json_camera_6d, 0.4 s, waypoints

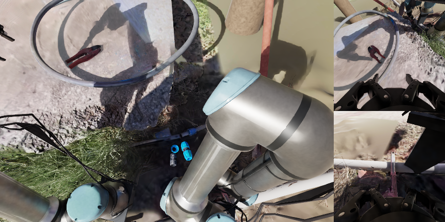R 281 352 878, 24 76 61, -94 34 -5, 82. L -641 -246 713, 44 30 85, -16 95 -25, 88. Camera 1033, -11 -41 -90
{"right": {"position": [0.281, 0.352, 0.878], "rotation": [0.243, 0.557, -0.794, -0.939, 0.341, -0.048], "gripper": 0.082}, "left": {"position": [-0.641, -0.246, 0.713], "rotation": [0.884, 0.020, -0.468, -0.156, 0.954, -0.255], "gripper": 0.088}}

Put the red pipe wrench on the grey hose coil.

{"right": {"position": [0.286, 0.372, 0.923], "rotation": [0.250, 0.561, -0.790, -0.935, 0.351, -0.047], "gripper": 0.082}, "left": {"position": [-0.641, -0.246, 0.713], "rotation": [0.884, 0.021, -0.468, -0.157, 0.954, -0.255], "gripper": 0.088}}
